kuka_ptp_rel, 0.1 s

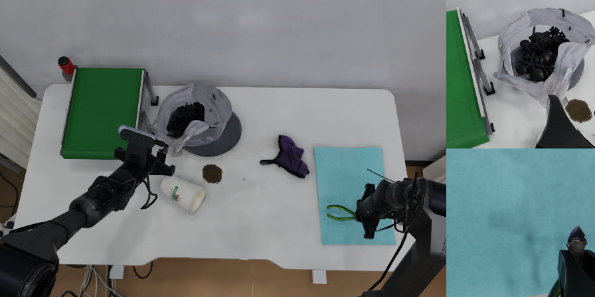R joints -17 121 -42 4 14 79, 250 -384 73, -2 0 -100, -98 17 2, 11. L joints -18 93 -40 0 -10 0, 382 161 264, 70 -27 -66, -34 -94 2, 35. Camera 43 -4 1116, 37 0 -93, 0 -100 -1

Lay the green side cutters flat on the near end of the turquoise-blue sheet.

R: PTP_REL {A1 -2.13, A2 2.23, A3 -0.69, A4 1.18, A5 -1.28, A6 -3.34}
R: GRIP(0.0)
L: GRIP(35.7)
